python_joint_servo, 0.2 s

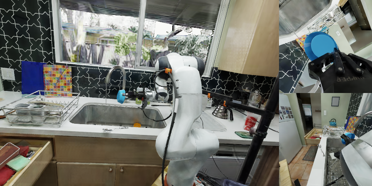R joints -37 19 -12 -115 91 85 -99, 582 -228 189, 70 71 -2, -57 58 59, 3. Camera -113 492 505, 58 -77 -28, -77 -63 10
arm.servo_j([-0.640, 0.331, -0.202, -2.016, 1.593, 1.486, -1.728])
arm.gripper.move(0.003)

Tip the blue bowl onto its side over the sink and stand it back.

arm.servo_j([-0.588, 0.244, -0.210, -2.026, 1.465, 1.657, -1.695])
arm.gripper.move(0.000)
